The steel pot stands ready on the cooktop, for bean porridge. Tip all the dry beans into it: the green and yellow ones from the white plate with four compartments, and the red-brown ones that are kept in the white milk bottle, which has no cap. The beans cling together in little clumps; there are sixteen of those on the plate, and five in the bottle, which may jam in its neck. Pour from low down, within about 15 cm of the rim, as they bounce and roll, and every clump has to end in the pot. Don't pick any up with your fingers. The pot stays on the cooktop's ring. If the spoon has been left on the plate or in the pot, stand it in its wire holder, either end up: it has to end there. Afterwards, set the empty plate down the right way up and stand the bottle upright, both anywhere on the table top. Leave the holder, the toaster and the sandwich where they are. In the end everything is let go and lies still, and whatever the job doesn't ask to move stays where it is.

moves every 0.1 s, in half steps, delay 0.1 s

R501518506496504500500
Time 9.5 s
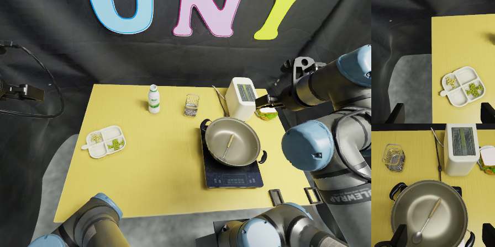C555 R584613352499589545600497506088 L399608339494587549600503507087

R501536512492508503500
R500572522486516503489
R501592528482522506489
R501620536476528506478
R502634542472532507488
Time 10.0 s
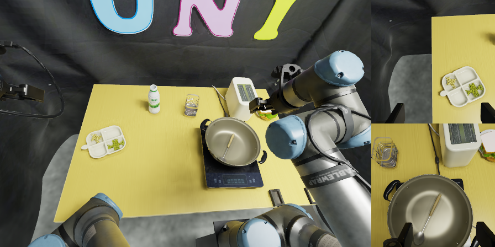C555 R584627356502593537600500496076 L399608339494587549600503507087

R502646546470534507479
R502646546470534507489
R502644544472534507480
R500642542472534507489
R501624538474530506483
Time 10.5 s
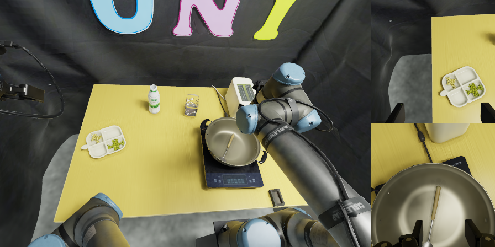C555 R584659367503599514595501469049 L399608339494587549600503507087

R501608532478526506493
R500574526484518505490
R500556518490512503500
R501526510496506502500
R500510504
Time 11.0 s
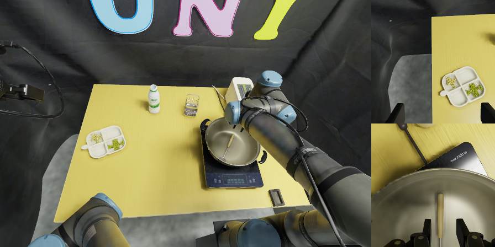C555 R585679373501600500589499454034 L399608339494587549600503507087

hold
hold
hold
R502520502
R502540502
R502568502498498500500
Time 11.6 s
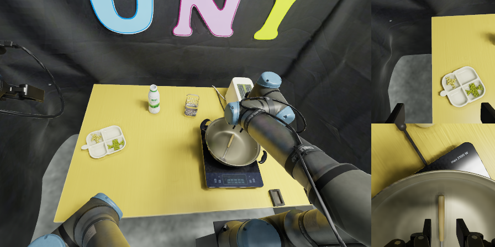C555 R585682373500600500588500453033 L399608339494587549600503507087

R502580502
R502574502
R502560502
R502542502
R500538500
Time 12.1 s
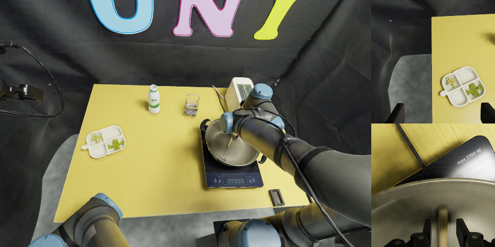C555 R585696374500600499589500454033 L399608339494587549600503507087

R500520500500498498467
R500508500500498498467
R500498500500500500468
R500498500500500500485
R500498502500500500488
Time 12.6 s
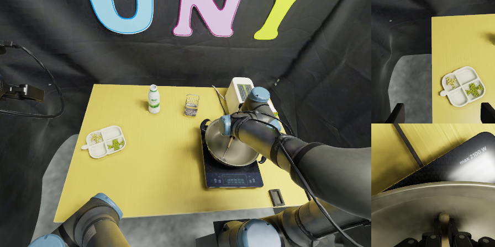C555 R585700374501600499589499454012 L399608339494587549600503507087

R500500502500500500488
R498500502500500500488
hold
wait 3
R500480500
R500460500
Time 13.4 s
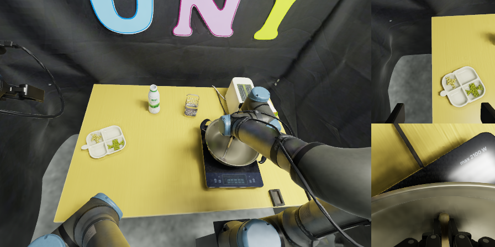C555 R585700374501600499589499454012 L399608339494587549600503507087

R500422502
R500402502
R491372515508500499490
R484362528514498497490
R463372562529498491490
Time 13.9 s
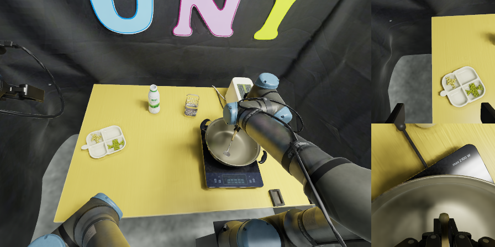C555 R584676376502600503589500455012 L399608339494587549600503507087

R449394583539498486490
R435410604547498484490
R434410610549496484490
R432412615551496483490
R432414613553496483490
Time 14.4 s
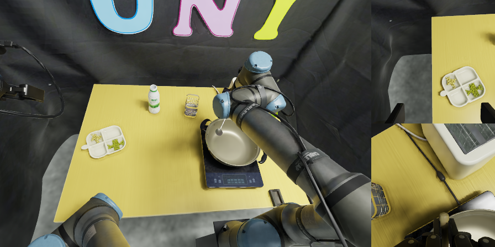C555 R572656396512594533590504457012 L399608339494587549600503507087

R432416615553496483490
R430418615553496481490
R427428619553496481490
R425436621554496481490
R427468621554496481490
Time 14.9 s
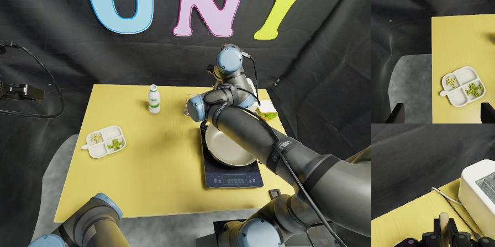C555 R556637423522569569592508462012 L399608339494587549600503507087

R427494619554496481490
R438528594545496484490
R450538571535498489490
R473546533520498494490
R485544509508500497490
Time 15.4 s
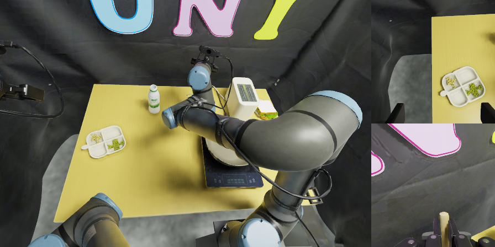C555 R542639445527537589594509468012 L399608339494587549600503507087

R497528494
R500514496
hold
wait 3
R497522494
R497542490
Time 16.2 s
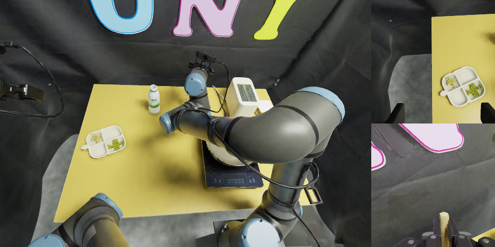C555 R541644445527535590594509468012 L399608339494587549600503507087

R495566484
R494574482
R496580482494500505490
R501578486491500507490
R503576490483500512490
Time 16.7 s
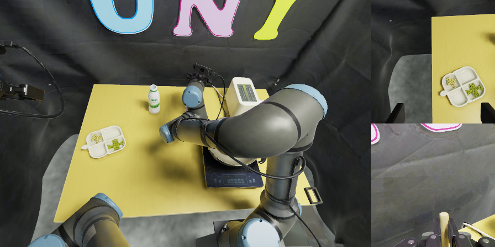C555 R540659442526537589594510468012 L399608339494587549600503507087

R505576491481500512490
R507568493479500514490
R508560495483500512490
R506550495485500509490
R504542496489500507490
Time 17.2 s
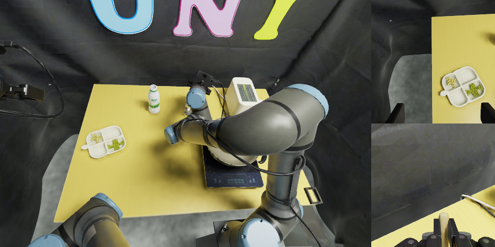C555 R541675440522551583593514467012 L399608339494587549600503507087

R502524498494500505522
R502512500498500502522
R502502500500500500522
R502502500500500500511
hold
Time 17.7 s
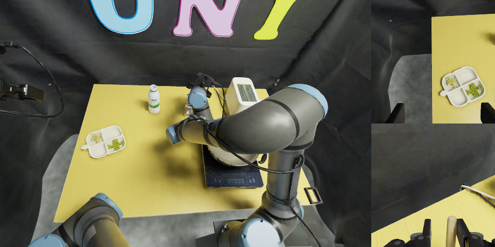C555 R541679440520555581593515466034 L399608339494587549600503507087

hold
hold
hold
R496490482
R491478467
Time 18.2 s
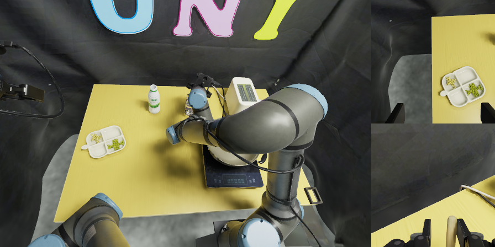C555 R542679439520555581593515466034 L399608339494587549600503507087

R472462436500496500500
R461454421502492500500
R424474413506474495514
R396496419509460491514
R367524428511446489526
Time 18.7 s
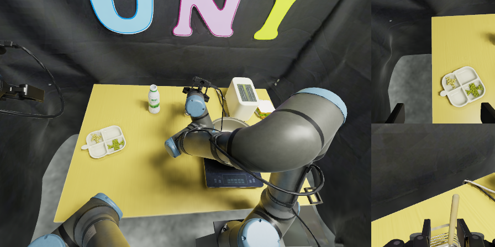C555 R529673422511552585597513480047 L399608339494587549600503507087

R361534434511442489514
R360544438511440489526
R362542440511442487514
R379538447509450489522
R395532453507456491510
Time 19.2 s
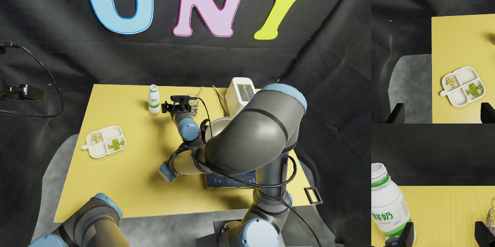C555 R501681409479546586598505521075 L399608339494587549600503507087

R427522467505468493513
R444516475506476495500
R471506489504488498500
R486502495
hold
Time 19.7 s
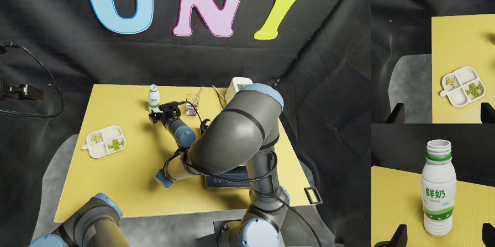C555 R487685403463544582591499541088 L399608339494587549600503507087

hold
R491500515
R484504528
R473512553
R468516565
R464516572
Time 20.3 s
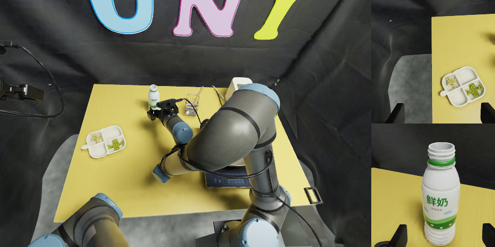C555 R484686409463544582591499541088 L399608339494587549600503507087

R468516565
R474512551
R482510540
R486508527
R488508525
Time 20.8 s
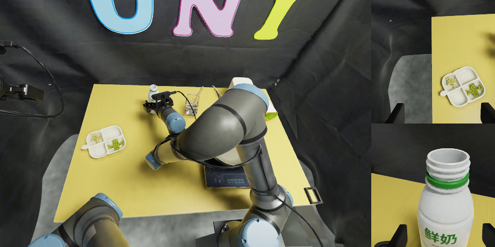C555 R478689422463544582591499541088 L399608339494587549600503507087

R493504515498500500460
R498502504498500500460
R500500498500502500460
R500498498502500500460
R500498500500500500460
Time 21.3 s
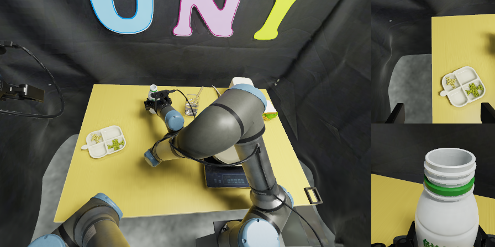C555 R477690424464544582591500541062 L399608339494587549600503507087

R500500500500500500460
R502480500500502500460
R500456500
R514432483490504501490
R529424469482508504490
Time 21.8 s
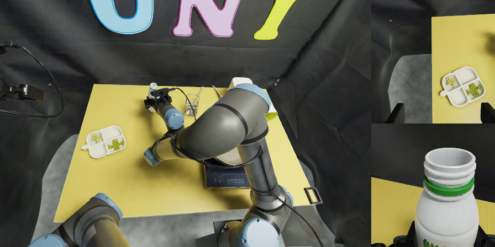C555 R477685424464545582592500540062 L399608339494587549600503507087

R562434436464520505490
R585454416452526506490
R605468396444536505490
R607470394442538505490
R610472390444546503490
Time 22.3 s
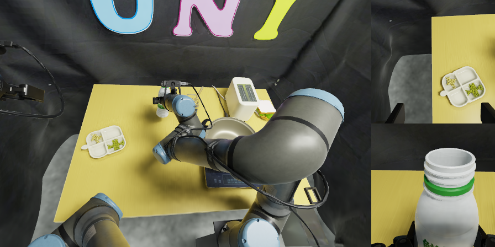C555 R494674407477569569597513520062 L399608339494587549600503507087

R610472390444548501490
R610472390447554497490
R611470392449554495490
R611468392453558490490
R611470392455560488490
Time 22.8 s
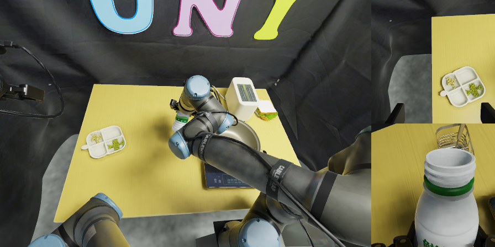C555 R520668382501593538596510473062 L399608339494587549600503507087

R608470390458564482490
R608468390460564480490
R607468392464564475490
R607468394467564473490
R594474407473556472490
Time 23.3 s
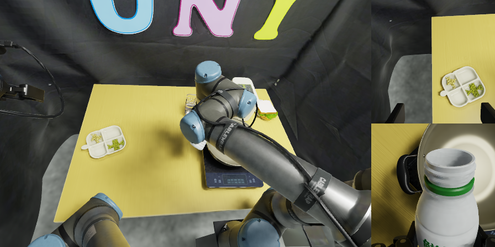C555 R545661356526597499570480431062 L399608339494587549600503507087

R581476418476548474490
R557482443482534482490
R542486458487526485490
R518494480495512492490
R507498491
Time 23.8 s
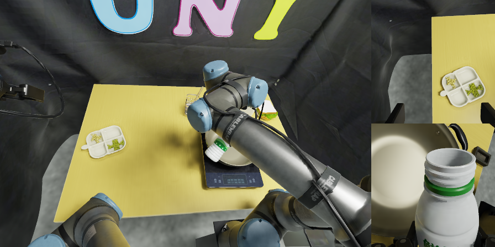C555 R560657341538589474541459419062 L399608339494587549600503507087

hold
hold
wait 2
R493510495487500513490
R487520487476500524490
R480532482462500542490
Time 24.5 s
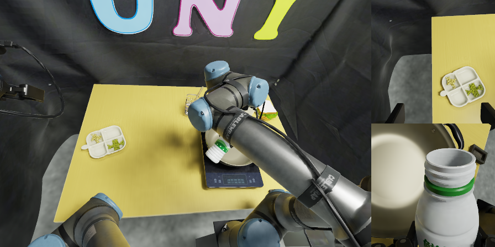C555 R560658340534589470542456420062 L399608339494587549600503507087

R476536480454500548490
R478534482449500553490
R480530484449500553490
R491520493449500553490
R496514500449500553490
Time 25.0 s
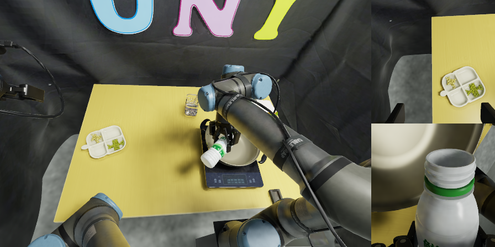C555 R556665335501578437560450438062 L399608339494587549600503507087

R507506509447500553490
R511502513449500553490
R520478522449500553490
R525458528449500553490
R533426535447500553490
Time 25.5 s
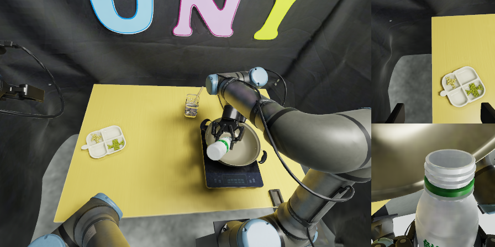C555 R558664338476540412581458458062 L399608339494587549600503507087

R538408541447502553490
R540408541452502549490
R540422541458500544490
R524458524476500526490
R509484511491500511490
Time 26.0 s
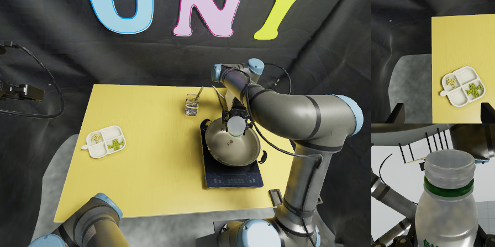C555 R566646346469494405593478471062 L399608339494587549600503507087

hold
hold
hold
hold
hold
